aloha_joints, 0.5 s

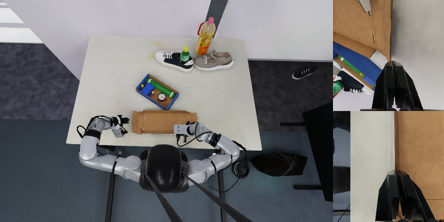R joints -54 -71 57 -32 39 44 43, 210 -75 38, -2 50 -87, 100 4 0, 2. L joints -60 97 -68 4 56 -54 6, 265 227 74, 35 -44 -82, -2 88 -48, 0. Camera 14 4 1000, 33 0 -95, 6 -100 2
[-1.051, 1.700, -1.194, 0.069, 0.984, -0.944, 0.107, 0.00, -0.947, -1.246, 1.000, -0.563, 0.687, 0.766, 0.753, 0.03]

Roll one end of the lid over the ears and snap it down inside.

[-0.975, 1.639, -1.240, 0.238, 1.160, -0.904, 0.404, 0.00, -0.947, -1.246, 1.000, -0.563, 0.687, 0.765, 0.753, 0.00]
